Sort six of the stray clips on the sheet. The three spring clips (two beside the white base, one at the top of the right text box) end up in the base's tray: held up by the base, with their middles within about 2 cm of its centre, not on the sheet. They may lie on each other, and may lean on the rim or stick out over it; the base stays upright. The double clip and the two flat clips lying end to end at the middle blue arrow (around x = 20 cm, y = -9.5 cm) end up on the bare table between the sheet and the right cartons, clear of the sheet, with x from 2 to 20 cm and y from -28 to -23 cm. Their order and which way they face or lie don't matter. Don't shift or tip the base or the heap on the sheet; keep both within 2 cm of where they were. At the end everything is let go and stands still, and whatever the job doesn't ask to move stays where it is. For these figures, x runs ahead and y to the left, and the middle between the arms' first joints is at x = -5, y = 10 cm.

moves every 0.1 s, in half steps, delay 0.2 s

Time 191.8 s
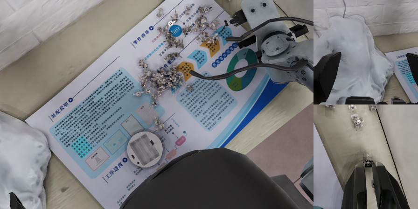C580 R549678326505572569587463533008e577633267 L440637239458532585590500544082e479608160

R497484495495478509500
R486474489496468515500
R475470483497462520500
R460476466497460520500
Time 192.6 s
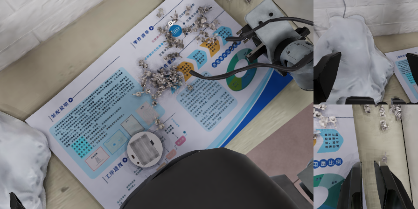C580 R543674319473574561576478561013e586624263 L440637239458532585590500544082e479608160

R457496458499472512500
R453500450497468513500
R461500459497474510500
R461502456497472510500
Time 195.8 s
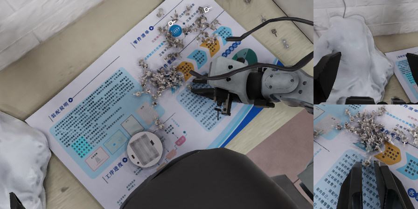C580 R514677292420559513517502599013e584625264 L440637239458532585590500544082e479608160

R492508501
R493506502
R496504502
hold
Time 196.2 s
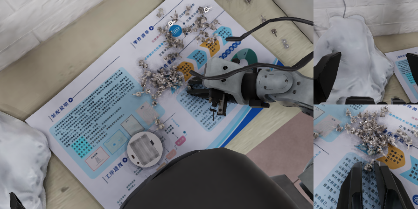C580 R512678292420559512516502599013e583627264 L440637239458532585590500544082e479608160

hold
hold
hold
hold
hold
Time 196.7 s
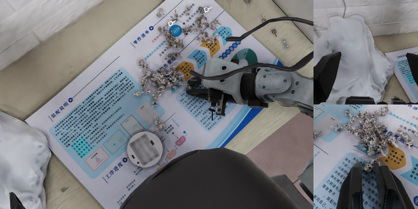C580 R512679292420559512516502599013e583627265 L440637239458532585590500544082e479608160

hold
R500500500502502501487
R500498500502502501487
hold
hold
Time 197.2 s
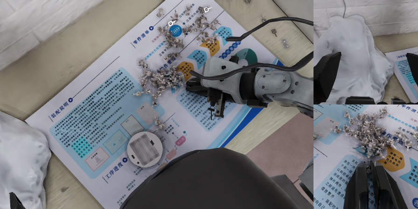C580 R511678293419558513517501599004e583627264 L440637239458532585590500544082e479608160

hold
hold
R500488497
R498476496500498500498
R487466484
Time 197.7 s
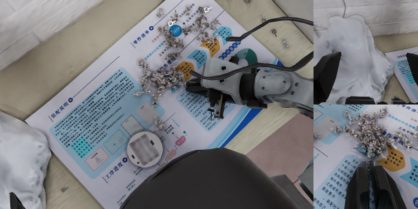C580 R512678292420558513517501599004e583627264 L440637239458532585590500544082e479608160

R474460475
R463472453
R454484439499498502497
R462496442
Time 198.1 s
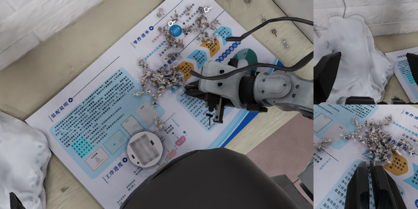C580 R510674289420559513516500599004e584626264 L440637239458532585590500544082e479608160

R460498441
R457498435
R450496430
R457498435
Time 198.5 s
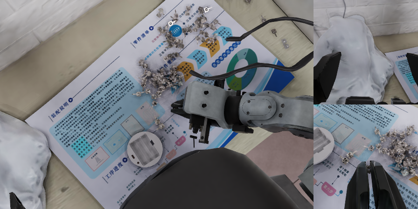C580 R503673280420559512516501599004e582629263 L440637239458532585590500544082e479608160

R466498443500496500498
R471498449
R475496460
R478498467
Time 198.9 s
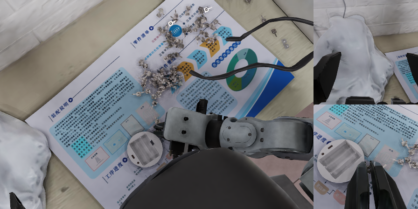C580 R497673270420559512515501599004e577635261 L440637239458532585590500544082e479608160

R481500470
R483500474499496504498
R485500478
R486498482
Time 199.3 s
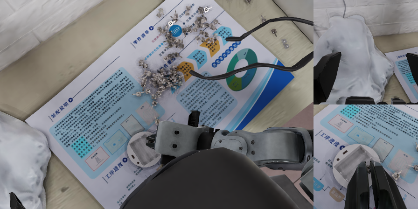C580 R494673266420560512515501599004e574638260 L440637239458532585590500544082e479608160

R487500484
R490508487
R490508487
R489500489
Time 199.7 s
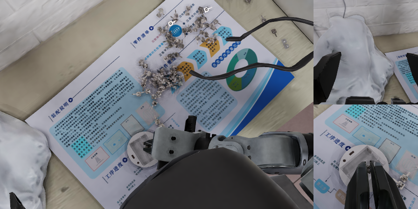C580 R493675264420560511514500599004e573639259 L440637239458532585590500544082e479608160

R490496490
R492494491
R493494492
R493494492
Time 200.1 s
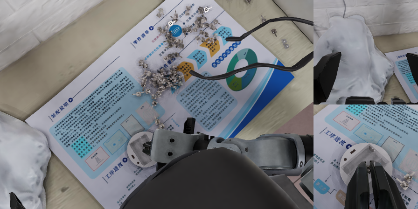C580 R492676263420560511514500599004e573639259 L440637239458532585590500544082e479608160

R493494492
R495494493
R495496496
R497496498
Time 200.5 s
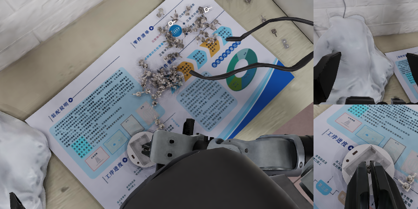C580 R492676263420559511514501599004e573639259 L440637239458532585590500544082e479608160

hold
hold
hold
hold
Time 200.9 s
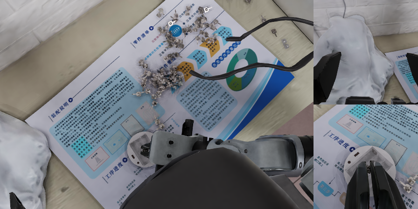C580 R491675262419558510513501599004e573639259 L440637239458532585590500544082e479608160

hold
R500500500498498499514
R500500500498498499510
R508494509498500499506
R516490518
R529490531500504500500
R534492534
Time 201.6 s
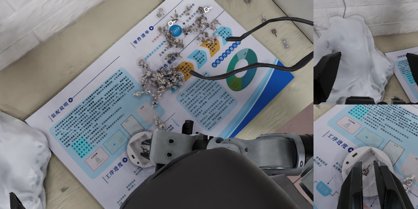C580 R492674263420559511513500599013e573638260 L440637239458532585590500544082e479608160

R523492529
R516494525
R515496522
R520502523497504500500
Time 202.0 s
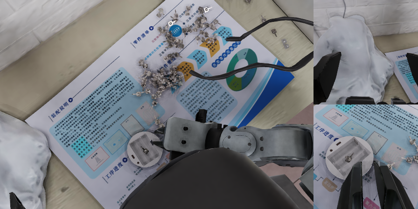C580 R497674268420559512514499599013e578634261 L440637239458532585590500544082e479608160

R518502522
R515502520
R514506518
R510510516
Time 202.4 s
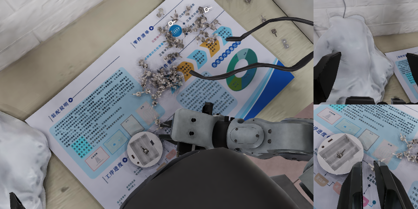C580 R500673271420558512515500599013e580632261 L440637239458532585590500544082e479608160

R512512514
R511512511
R508508509
R505504507
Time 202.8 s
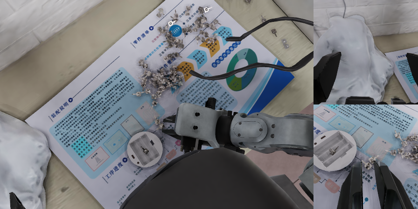C580 R501674273419558512515501599013e581631262 L440637239458532585590500544082e479608160

R503502505
R503502505
R502502504
R503502502
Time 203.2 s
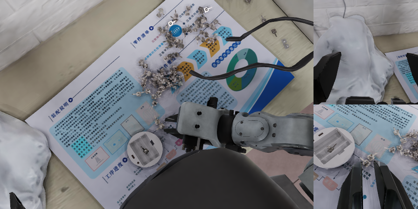C580 R502675274420558512516501599013e581631261 L440637239458532585590500544082e479608160

hold
hold
hold
hold
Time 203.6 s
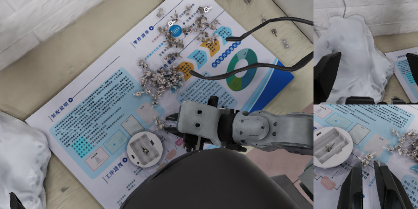C580 R502675274420558513516501599013e581631262 L440637239458532585590500544082e479608160

R497506500
R494510498
R492512497
R488510496
R486508502
R487506500
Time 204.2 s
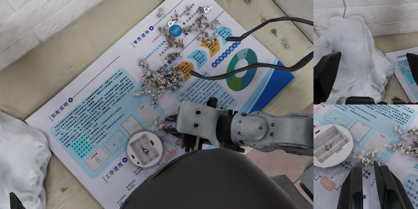C580 R501677274420559512517502599013e581632261 L440637239458532585590500544082e479608160

R492506501
R493508499
R493504499
R496502499
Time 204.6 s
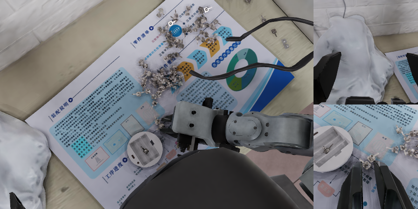C580 R500678274420559512517502599013e579633262 L440637239458532585590500544082e479608160

hold
hold
R496502499
R496502499
R496502499
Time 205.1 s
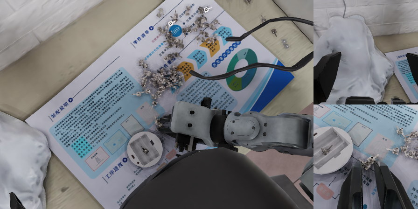C580 R499678274420558512517502599013e579633262 L440637239458532585590500544082e479608160

hold
hold
hold
hold
